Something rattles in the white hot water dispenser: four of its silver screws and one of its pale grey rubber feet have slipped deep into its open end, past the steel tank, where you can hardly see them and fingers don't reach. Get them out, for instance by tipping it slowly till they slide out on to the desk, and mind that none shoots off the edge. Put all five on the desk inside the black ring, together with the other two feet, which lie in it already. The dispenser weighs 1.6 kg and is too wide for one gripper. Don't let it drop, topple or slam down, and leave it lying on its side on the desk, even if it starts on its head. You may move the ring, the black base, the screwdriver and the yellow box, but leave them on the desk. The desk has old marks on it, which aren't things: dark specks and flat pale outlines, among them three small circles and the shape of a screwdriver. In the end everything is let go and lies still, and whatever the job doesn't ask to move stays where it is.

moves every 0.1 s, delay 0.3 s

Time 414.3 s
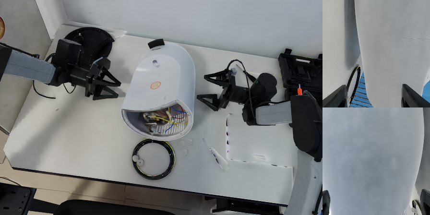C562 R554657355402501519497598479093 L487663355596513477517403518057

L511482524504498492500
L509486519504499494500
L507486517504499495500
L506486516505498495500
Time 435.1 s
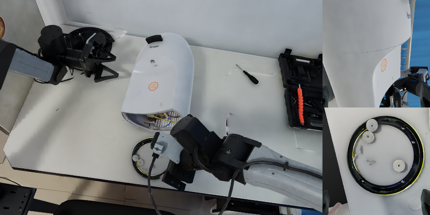C562 R524661292460590515535500594095 L483649365598500481499400492095

hold
hold
hold
hold
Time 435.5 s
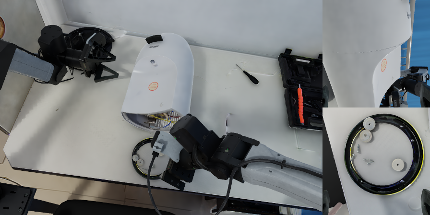C562 R525661293460591515537501593095 L483649365598500481499400492095

hold
R497501499500499499500
R495501498501499498500
R496501498
R499501498
R501501498
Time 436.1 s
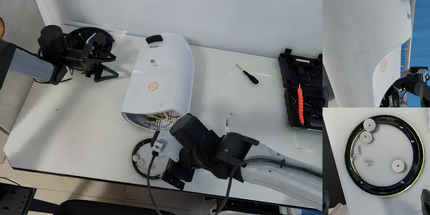C562 R524662293460591514537502593095 L483649365598500481499400492095

R501501498
R501501498
R501501498
R501501498
R501501498
hold
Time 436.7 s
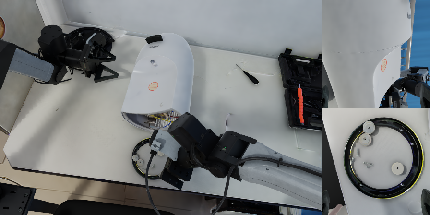C562 R523662293460591515537501593095 L483649365598500481499400492095

hold
hold
hold
hold
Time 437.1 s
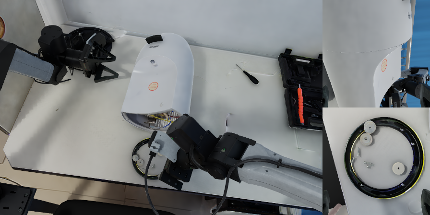C562 R523662293461591515537500593095 L483650365598500481499400493095

hold
R506505504499495494461
R512511508498490487461
R517517511497486482480
